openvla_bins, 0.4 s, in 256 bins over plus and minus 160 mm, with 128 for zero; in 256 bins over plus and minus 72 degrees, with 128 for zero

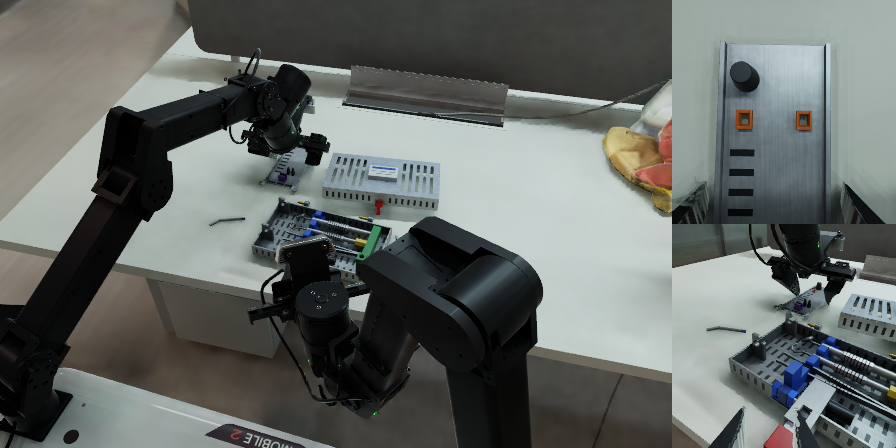R -55 65 809, -28 -54 80, 96 -20 20, 25. L -85 -133 1104, 15 29 95, 96 20 -21, 74. Camera 690, 0 -71 -70

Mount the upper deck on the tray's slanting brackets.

128 128 128 128 128 128 75 127 128 128 128 129 128 100
